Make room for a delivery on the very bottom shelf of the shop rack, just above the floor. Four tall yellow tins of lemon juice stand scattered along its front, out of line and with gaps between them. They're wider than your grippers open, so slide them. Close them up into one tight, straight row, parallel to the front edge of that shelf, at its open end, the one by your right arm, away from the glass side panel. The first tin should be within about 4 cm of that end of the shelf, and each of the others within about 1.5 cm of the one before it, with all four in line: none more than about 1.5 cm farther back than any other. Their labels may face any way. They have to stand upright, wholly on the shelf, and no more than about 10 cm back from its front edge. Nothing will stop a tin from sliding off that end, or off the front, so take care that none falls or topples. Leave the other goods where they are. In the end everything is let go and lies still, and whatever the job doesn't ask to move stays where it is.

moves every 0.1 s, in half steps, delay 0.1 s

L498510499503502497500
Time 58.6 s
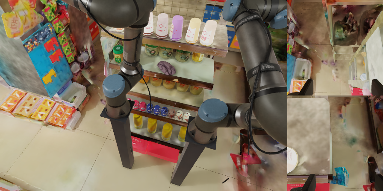C551 R622619450516588545595498470088 L396619521512588545595502470088

L495518497509504496500
L490546492520508491500
L484564487530510486500
L479598483544512479500
L476616479554514476500
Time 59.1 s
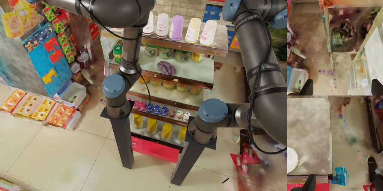C551 R622619450516588545595498470088 L393630519523578558593499464088

L476636477562512476500
L474640480563510480500
L477640483562504482500
L482636484558502483500
L486630487552496485500
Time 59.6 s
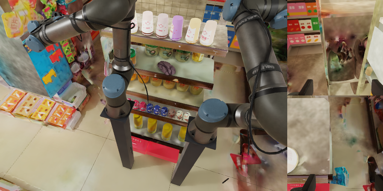C551 R622619450516588545595498470088 L389661515538538584591503458088

L489626488548492488500
L492622492541486492500
L492620494535484493500
L497618497528482495500
L498616499526480496500
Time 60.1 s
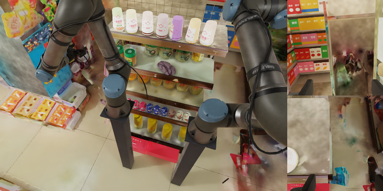C551 R622619450516588545595498470088 L387689513531507595595508469088

L502616500518478498500
L500618500514476499500
L503618497506476500500
L503620495502476501500
L506620492495478503500
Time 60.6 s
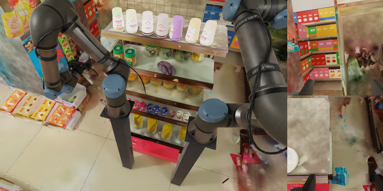C551 R622619450516588545595498470088 L388715513513497599599510487088

L506618492493478504500
L504580493490486502500
L505584488486488501500
L508596482482488502500
L515632471474488504500
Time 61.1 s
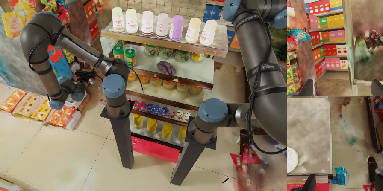C551 R622619450516588545595498470088 L389738511500506600599511499088

L516634467470490505500
L520642456466494504500
L525646450466496504500
L530650439464502503500
L535650433464506503500
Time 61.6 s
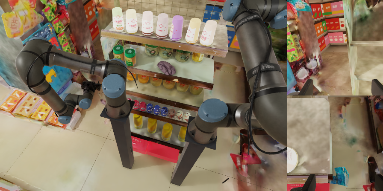C551 R622619450516588545595498470088 L394769501495531595599515500088

L543646423463512501500
L546644422465514501500
L552640421469518500500
L554640420471520499500
L558638419473522499500
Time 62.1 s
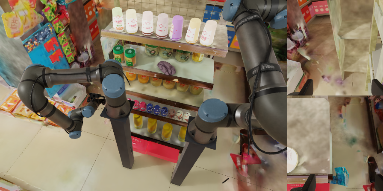C551 R622619450516588545595498470088 L405802483505554584598513485088

L560638419473524501500
L563636422475524500500
L566636426477526500500
L569638431479526499500
L572640434482526501500
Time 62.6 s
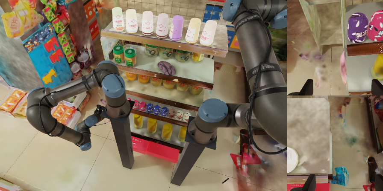C551 R622619450516588545595498470088 L419833466521569569593508464088

L576640442482526501500
L578640449482528502500
L583640462484530502500
L588640472486530503500
L590640488489528505500
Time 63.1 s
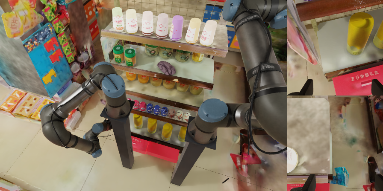C551 R622619450516588545595498470088 L437864455533578553582504443088

L589640500491528506500
L588638513494528510500
L589634519496528509500
L576614522499524511500
L563596521501520510500
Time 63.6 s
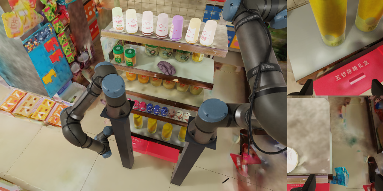C551 R622619450516588545595498470088 L456895457537583542568506427088

L541562516502512508500
L528542512501508506500
L512518505
L505508503
hold
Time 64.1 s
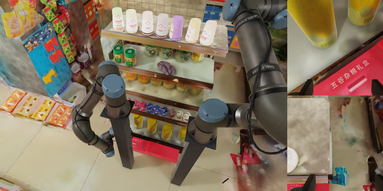C551 R622619450516588545595498470088 L462904460537584540563509423088

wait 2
L508504500500502498500
L517506502500504498500
L538516503497510497500
L554522503495514495500
L582536500490520494500
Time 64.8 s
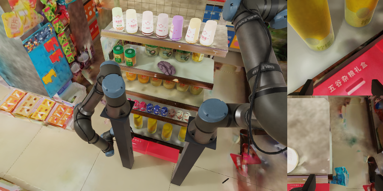C551 R622619450516588545595498470088 L467906460540584537559507420088

L599540500490522492500
L622548494492524492500
L635550489494524493500
L647552477500522492500
L647552471502520493500
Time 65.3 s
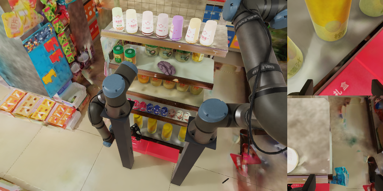C551 R622619450516588545595498470088 L494917458550583524544499410088

L645550463510518489500
L649546460514518488500
L636532468523514484500
L629520474528512481500
L604502486532508480500
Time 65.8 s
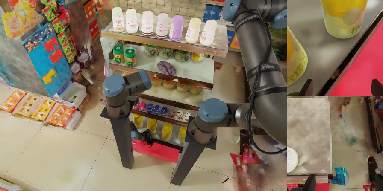C551 R622619450516588545595498470088 L525926452561574528533508406088

L590492490532506480500
L566472502532502480500
L557462506532502482500
L541454506527502485500
L533452506524502488500
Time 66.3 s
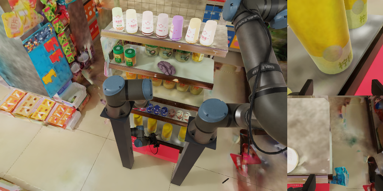C551 R622619450516588545595498470088 L541920450572556542533526409088

L518460508516500492500
L514470505511500493500
L503486505
L501494504
L499498504
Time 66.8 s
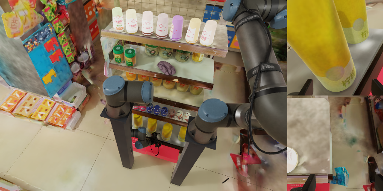C551 R622619450516588545595498470088 L543914451574549546534532411088

hold
hold
hold
hold
L504500507
L507498513
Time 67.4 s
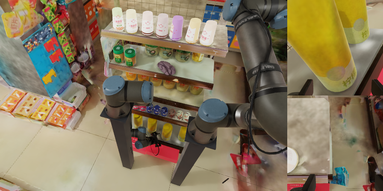C551 R622619450516588545595498470088 L544914451574549546534532411088

L516498529501502498500
L523496542
L529496548503504495500
L531494548
L530496538503504495500
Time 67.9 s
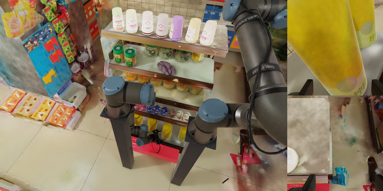C551 R622619450516588545595498470088 L548913460576546545533532411088

L531498523
L531502515503504495500
L531502509
L540502513505504495500
L549500506503504495500
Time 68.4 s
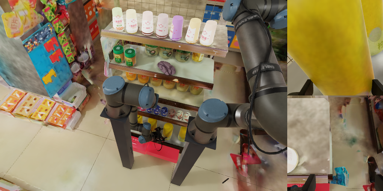C551 R622619450516588545595498470088 L556913464579543544532533411088

L559502512506504492500
L562502507504502493500
L560500508504502493500
L554498501503502495500
L537498499503502495500
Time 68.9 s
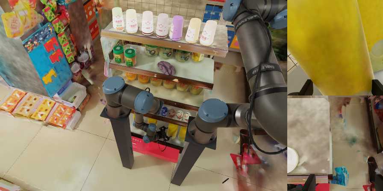C551 R622619450516588545595498470088 L569913467582537544532535412088

L526498496
L509500496
L505500495
hold
hold
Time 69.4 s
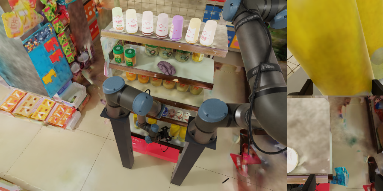C551 R622619450516588545595498470088 L572913467583536544532535412088

hold
L488504495
L479506489502498500500
L461516483499498502500
L451522479493500506500
L424536470478500512500
L407544457471500518500
L383550445462496522500
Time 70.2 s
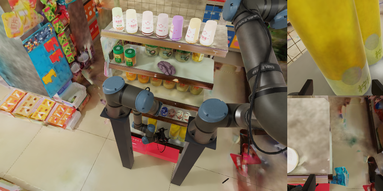C551 R622619450516588545595498470088 L559918462580545541531528409088

L374546443463494524500
L373536454463488524500
L380526466467484525500
L389516485471484524500
L391512494473484523500
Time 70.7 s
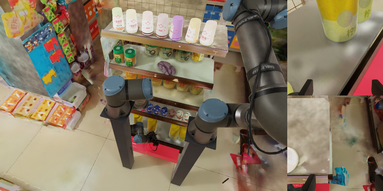C551 R622619450516588545595498470088 L532926453566569531535509407088

L399500517482486519500
L406492530490488517500
L421472555507490511500
L430458573516490506500
L449446583527492501500
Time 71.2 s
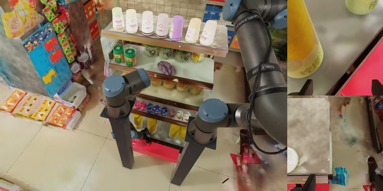C551 R622619450516588545595498470088 L512922461555576534543510410088

L461444582532494498500
L478454561528496497500
L486468541520496499500
L498486515508498500500
L498494507
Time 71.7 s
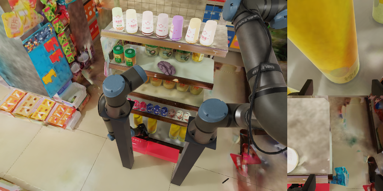C551 R622619450516588545595498470088 L507913474554568550546525415088

hold
hold
hold
hold
L507500504501500498500
L515502509505500497500
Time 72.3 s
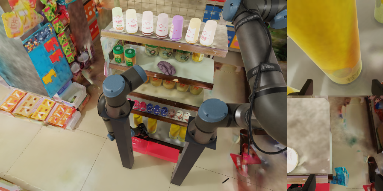C551 R622619450516588545595498470088 L507913474554568550547525415088

L527502524516498490500
L530502538523498486500
L535500539525498483500
L533500533521502486500
L530500519514504490500
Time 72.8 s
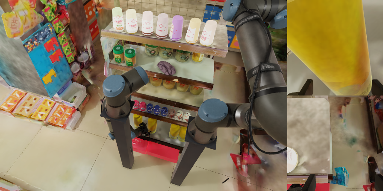C551 R622619450516588545595498470088 L513913481559554560550533420088

L531502509510506491500
L536502495508506492500
L539502490508506492500
L551504483508510492500
L558508483508512492500
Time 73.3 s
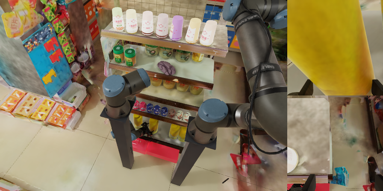C551 R622619450516588545595498470088 L521914481565546560548536420088

L565508480508516490500
L566506475506516490500
L568504477506516492500
L571502478504516493500
L564498486503512495500
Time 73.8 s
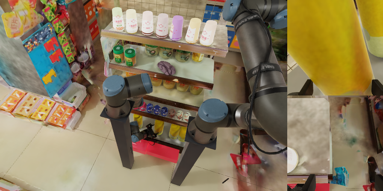C551 R622619450516588545595498470088 L536915477575538554541538417088

L560496485501510496500
L552494487501508498500
L547496488501508498500
L535496491
L527498493
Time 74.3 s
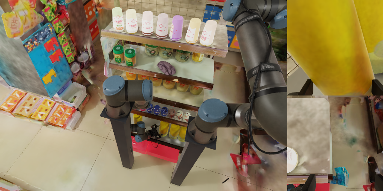C551 R622619450516588545595498470088 L547914474579536549536538415088

L514498497
L506500500
hold
hold
hold
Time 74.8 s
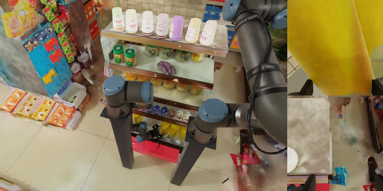C551 R622619450516588545595498470088 L549914474579536549536538415088

hold
L492498492
L484498485
L471500491500496502500
L463504501501494506500
L455518495494492510500
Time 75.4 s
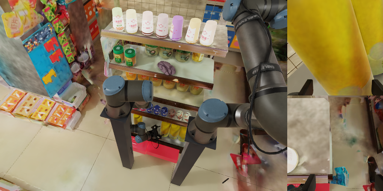C551 R622619450516588545595498470088 L545914473578536551537538416088

L453530485489494513500
L437538481482492519500
L424536486483490523500
L409528490480488528500
L405522491478490528500
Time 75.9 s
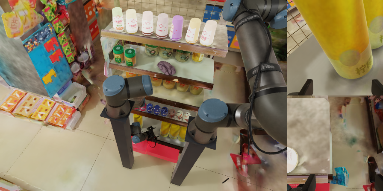C551 R622619450516588545595498470088 L530921470568553551538534414088

L393514492475492531500
L387508493475494531500
L376502490474496529500
L368498492476496527500
L360496494482496525500
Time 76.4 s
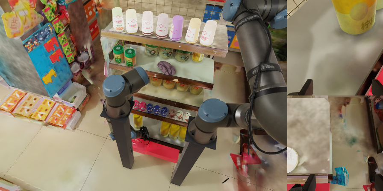C551 R622619450516588545595498470088 L504923468550576541535525410088

L366494491485496522500
L371492510499498519500
L382490524508498515500
L400482552524498513500
L414478569534498512500
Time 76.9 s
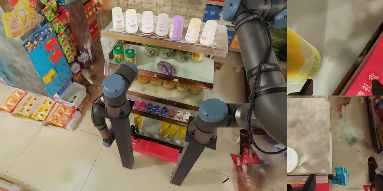C551 R622619450516588545595498470088 L477921470538583541533529410088

L434472583540500511500
L448474579539502509500
L471478557530502505500
L479486538522500505500
L494494516509500502500
